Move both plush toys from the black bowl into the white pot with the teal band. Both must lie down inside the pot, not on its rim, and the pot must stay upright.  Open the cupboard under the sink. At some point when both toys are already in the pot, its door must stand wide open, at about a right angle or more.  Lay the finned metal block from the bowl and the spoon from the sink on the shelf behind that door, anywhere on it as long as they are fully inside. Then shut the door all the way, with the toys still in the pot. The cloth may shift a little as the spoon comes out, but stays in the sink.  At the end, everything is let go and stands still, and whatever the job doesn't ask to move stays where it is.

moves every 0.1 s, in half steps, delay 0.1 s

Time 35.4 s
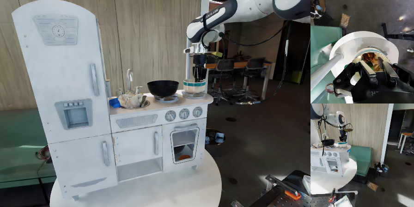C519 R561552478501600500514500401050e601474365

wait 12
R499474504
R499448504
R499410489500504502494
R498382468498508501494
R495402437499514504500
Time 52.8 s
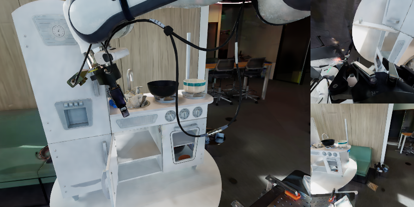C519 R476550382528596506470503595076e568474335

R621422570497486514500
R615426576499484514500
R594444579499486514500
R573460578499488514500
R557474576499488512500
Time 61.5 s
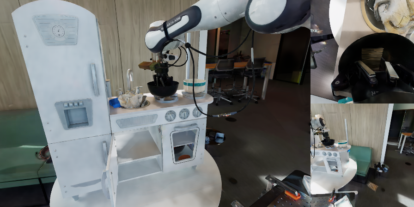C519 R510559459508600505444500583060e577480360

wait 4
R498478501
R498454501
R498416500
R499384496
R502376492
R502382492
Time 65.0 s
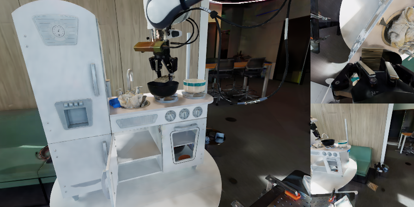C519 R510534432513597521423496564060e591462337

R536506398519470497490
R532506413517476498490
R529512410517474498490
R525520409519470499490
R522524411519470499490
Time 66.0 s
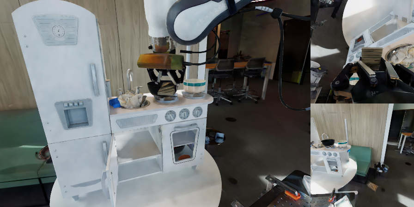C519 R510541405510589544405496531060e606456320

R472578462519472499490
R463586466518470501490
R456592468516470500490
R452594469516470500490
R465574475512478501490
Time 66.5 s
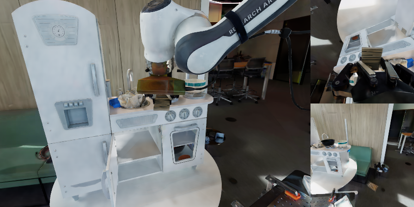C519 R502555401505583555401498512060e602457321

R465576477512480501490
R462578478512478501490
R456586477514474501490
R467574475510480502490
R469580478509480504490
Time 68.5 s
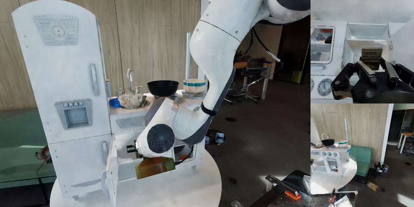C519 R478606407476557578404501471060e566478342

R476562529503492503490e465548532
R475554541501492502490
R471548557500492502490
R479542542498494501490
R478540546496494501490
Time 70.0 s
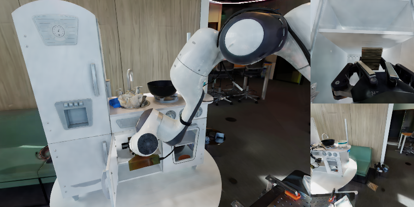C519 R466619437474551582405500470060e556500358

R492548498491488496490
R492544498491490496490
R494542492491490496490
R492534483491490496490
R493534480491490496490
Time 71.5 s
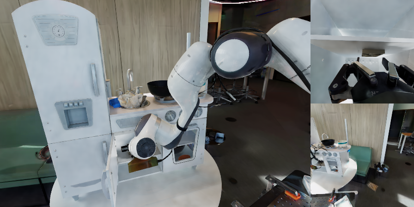C519 R464628441473553581405500469074e554508361

R502508484495494497500
R502496492
R503492497
R503490497
R504490499
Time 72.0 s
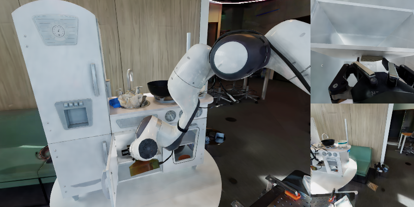C519 R464630439472555578406501466074e554508362

R504490499
R504492499
R507496498
R507500498
R507500498
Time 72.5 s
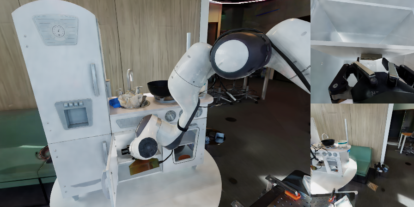C519 R464629439471555578406500466074e554508362

R504500499
hold
hold
hold
R506482483
R511462466
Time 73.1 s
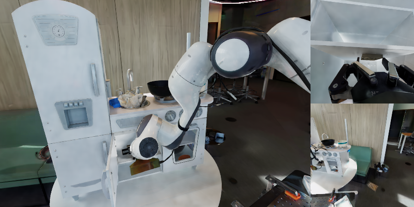C519 R465629439472555578406501466074e555505361

R521450441
R529444425
R538444415
R533456434
R537460433505504503500
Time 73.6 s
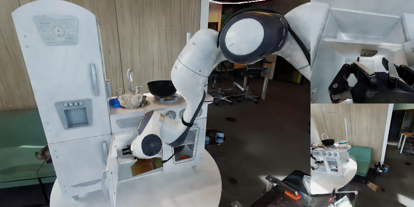C519 R468622428471557577407501464074e557496356

R538464429505504505500
R543464420505504505500
R533468434505504505500
R531458434503504505500
R532452432e537446474
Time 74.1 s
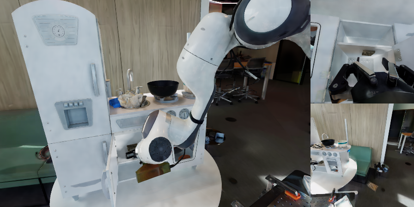C519 R475618415471557577407502464074e560487350

R535446426501504502500e543442469
R529454441
R535426443496502499460
R539398444488500497460
R538364456478496490463
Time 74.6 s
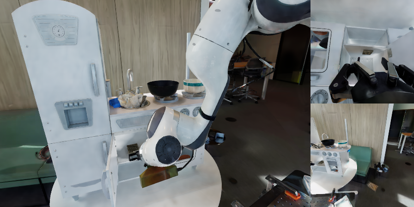C519 R481610403473560575406501466062e569477344

R533340469470492488472
R530324489467490485482
R527330501467490485491
R520374501476490490500
R517390498478490488500
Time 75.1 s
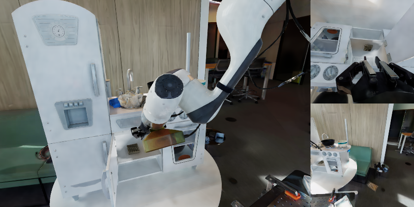C519 R486581400477577560407501463034e586464335

R512428493482490489500
R510420494478490488500
R507434498484490492500
R510408500478490488500
R516384502471490482500
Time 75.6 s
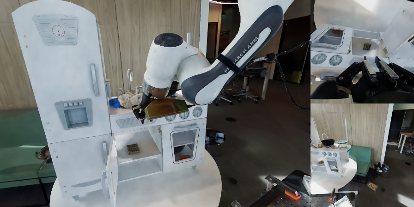C519 R487567400478586547409499459034e596459327

R519360507467490477500
R514342512463488476500
R498372534470490480500
R486414554477490486500
R477458566483494487500
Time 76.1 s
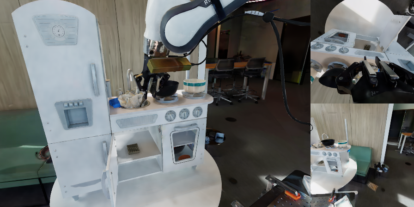C519 R491541403484594529410499456034e601457323

R474486564484494488500
R469502556488496489500
R467508547492498492500
R471510540493498494500
R475508533493498494500
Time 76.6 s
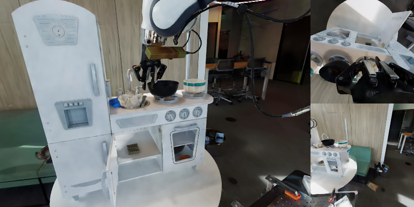C519 R489539413486596525411499455034e597459329

R480506530493498494500
R482504529494498492500
R483506527496498493500
R483506527495498495500
R484508523495500495500
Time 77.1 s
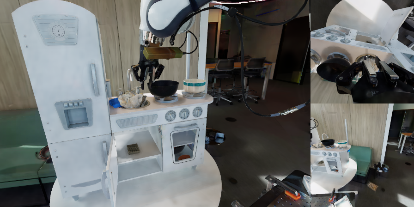C519 R488539417486596525411499454034e595460331

R487506517495500495500
R488506514495500495500
R489506510496498493500
R490506508496498493500
R492506508496498493500
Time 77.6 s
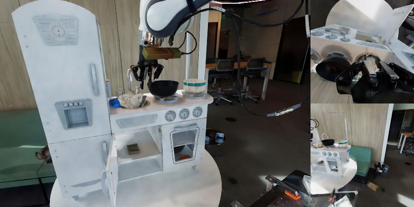C519 R487539418487596524411499454034e593461333

R490504508497500495500
R488500505
R491498504
R496496501
R500496500
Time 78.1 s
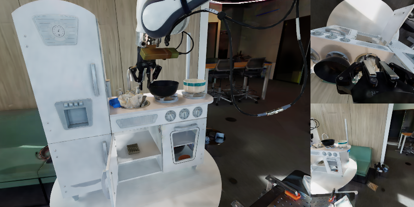C519 R486540419489597522411500454034e591462335

R504498499
R506498500
R506500500
R506500500
R504500499
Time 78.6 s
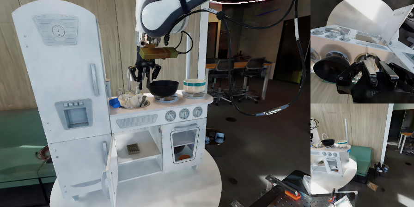C519 R485540419489597523411500454034e591462335

R505500497
R503500497
R503500497
R499520504500498500500
R497538514
R493554519
R486560521
R480558522
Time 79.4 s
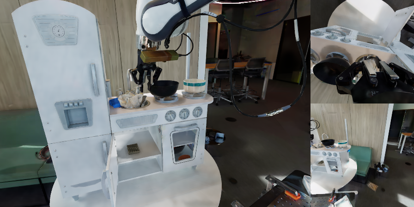C519 R487545420490597522411502454034e590462336

R481544518501496504500
R482536516501496504500
R483528516503498505500
R484526515503498505500
R484526515503498505500
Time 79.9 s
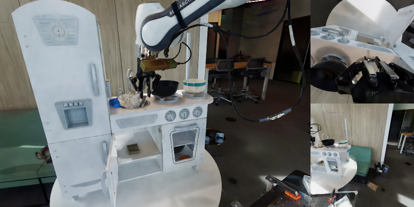C519 R486551422491597522412502453034e588464339

R484528513
R486528513
R486526513
R486520513
R487514511
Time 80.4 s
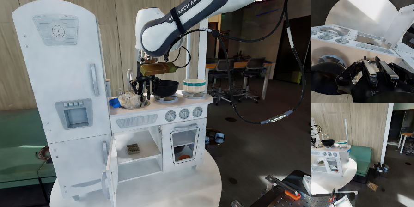C519 R485555422490597522412502453034e587464340

R487508509
R487506509
R487506509
R487506509
R490508508
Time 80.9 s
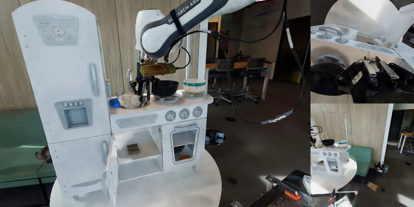C519 R484555423489597522412501453034e587465340

R495506505
R499504504
hold
hold
hold
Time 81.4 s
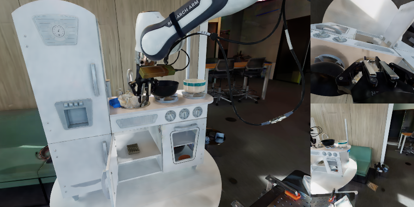C519 R483556424488597523412500452034e586465341

R502498500500500500466
R500498500500500500466
R500498498500500500469
R500498498500500500479
R500498498500500500481
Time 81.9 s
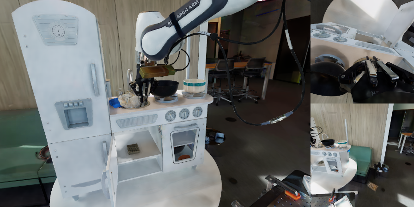C519 R484556424488597523412500453019e587465341

R500498498500500500481
R500498498500500500481
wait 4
R500482498
R500466498
R508448485
R515436475
R530420448
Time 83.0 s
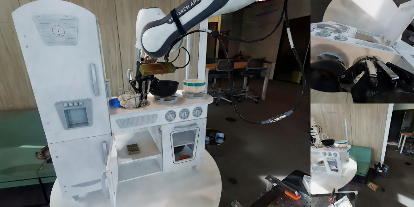C519 R484551424487596524412500453019e589464338

R542406422
R547408411
R550416407494500499490
R540448430495500497490
R528478453495500497490
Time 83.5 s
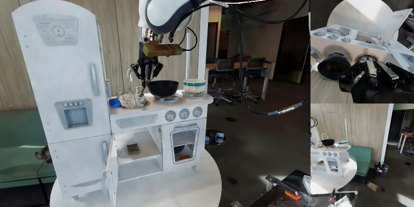C519 R489534413487596525412501452019e596459330

R518500471493500496490
R509512482492500498490
R506512485492500498490
R503508486492500498490
R503504488
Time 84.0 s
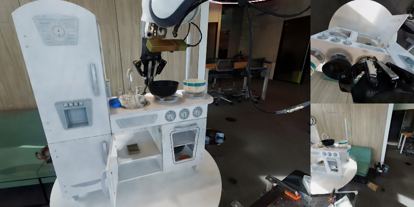C519 R491534410488596524412500453019e599458327

R501500494
hold
R500496502
R500496502
R500494502
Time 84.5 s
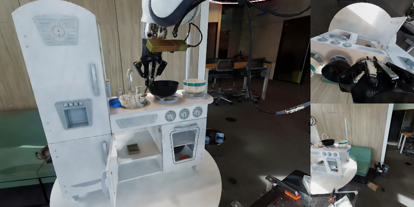C519 R491534409488597522412500453019e599458327

R498496501
R498496501
hold
hold
hold
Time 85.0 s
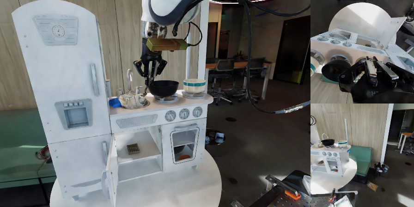C519 R491534409488597522412500452019e599458326

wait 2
R502508474506504501490
R507512448514506503490
R513520423519510505490
R519524408527512509490
R524526403530514512490
R525520426524512510490
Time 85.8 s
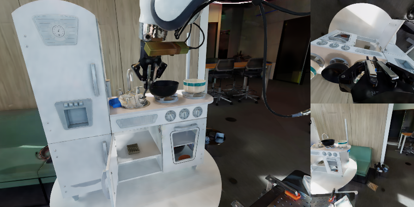C519 R491536397488595529411503455019e602457321

R525538440526512511490
R520554453530514514490
R514574454533516515490
R510562461526512513490
R507568473523510514490
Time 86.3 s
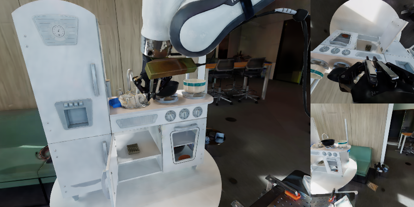C519 R493546387488589544408506462019e607456314

R502570492523510514490
R498584501525510515490
R494574499517506513490
R487584493515506514490
R483586494517506515490
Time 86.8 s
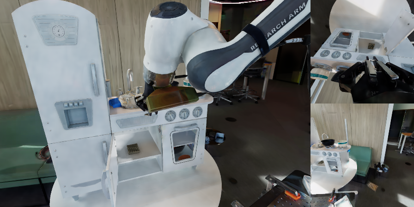C519 R494558387489581557405508469019e603457315

R479596493519506515490
R480584489513504514490
R481590487511504513490
R482590489513506514490
R482598491517508513490
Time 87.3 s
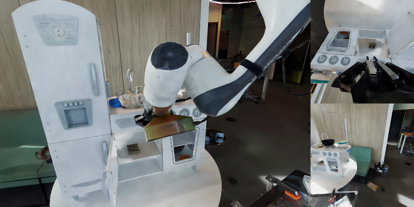C519 R493572388487573567404507475019e595459323

R480582489512506511490
R476586488512506511490
R472588489516506512490
R470598488518506511490
R471588484514502510490
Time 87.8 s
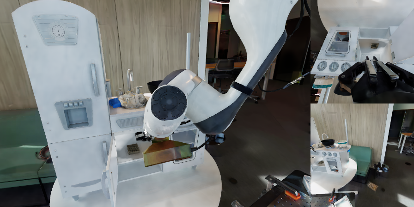C519 R493586389489564576402506482019e586463332

R469592492512502509490
R469594507512502511490
R471600517514504512490
R474588512510502509490
R473586524508502508490
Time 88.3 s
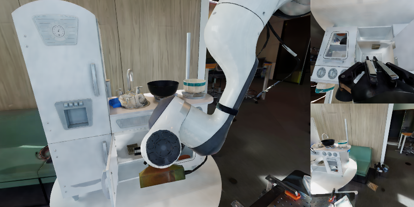C519 R491600392491555583401504486019e574472342

R472580536506500508490
R470578552508500508490e446570550
R476566539505498505490e458558543
R476562548503498505490
R476556556499496504490
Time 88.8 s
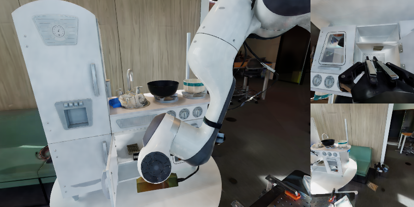C519 R488610402492550586401503489019e566481350

R476552570499496506490
R480546555499496506490
R478546554495494503490
R476548556493492502490
R471550565493490502490
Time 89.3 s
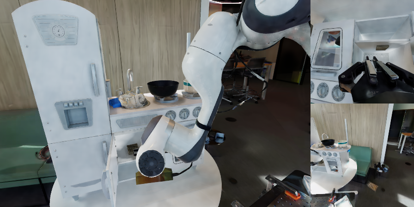C519 R487613417494547588400501492019e564488357

R475546549491490502490
R474548553492490500490
R473550557492488500490
R469550564492488498490
R473548551492488498490
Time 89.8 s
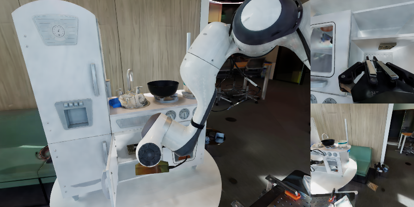C519 R485616432494547588400500493019e564493362

R472550545490488498490
R472550536492488498490
R472548530492486498490
R474546522492486498490
R476550513492486498490
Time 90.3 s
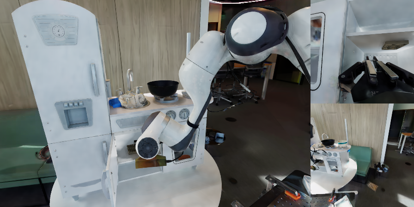C519 R484619443494547588400500493019e564499366

R476550504492488498490
R478550497492488498490
R478546490492488500490
R479546484492486500490
R482546483492486498490
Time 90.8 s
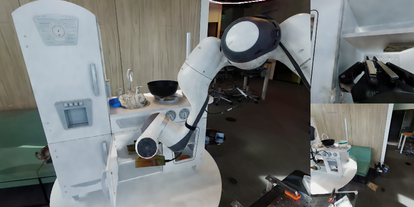C519 R483622446495548588400500494019e563502368

R482548481492486498490
R485550480492486498490
R483544479494486500490
R483538479494488500490
R483534479494488500490
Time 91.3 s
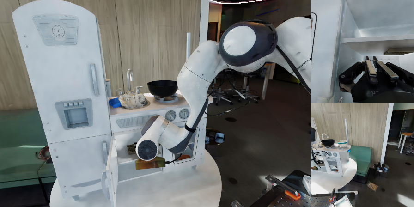C519 R483625447494548588400501493019e563504369

R483530479494488500490
R483528479494488500490
R485528478494488500490
R486526480494490500514
R491518485496494501513
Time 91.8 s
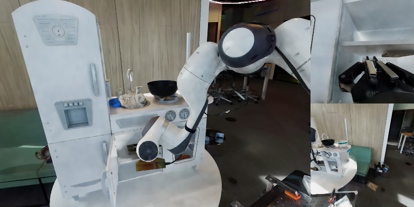C519 R482628445491550586401501489019e562505369

R494508492498496501513
R495500497500500502506
hold
hold
hold
